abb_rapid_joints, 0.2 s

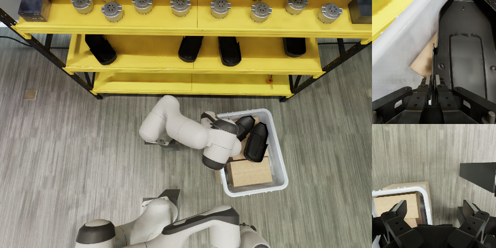R joints -1 -40 1 -152 -1 113 45, 338 -252 711, 0 -2 -100, -100 0 0, 85. L joints -35 56 21 -145 -17 213 -95, 437 292 286, 35 33 -88, 66 -75 -1, 5. Camera 125 4 1648, 0 23 -97, 100 -2 0
T_ROB_R: MoveAbsJ [-0.7,-39.6,1.1,-152.5,-0.5,113.2,45.4], vmax, fine, tool0;
T_ROB_R: g_MoveTo 84.9;
T_ROB_L: MoveAbsJ [-34.7,56.3,20.9,-145.1,-17.0,212.5,-94.9], vmax, fine, tool0;
T_ROB_L: g_MoveTo 5.3;

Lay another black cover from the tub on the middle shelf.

T_ROB_L: MoveAbsJ [-39.9,40.9,26.6,-154.2,-17.0,206.0,-90.9], vmax, fine, tool0;
T_ROB_L: g_MoveTo 0.0;
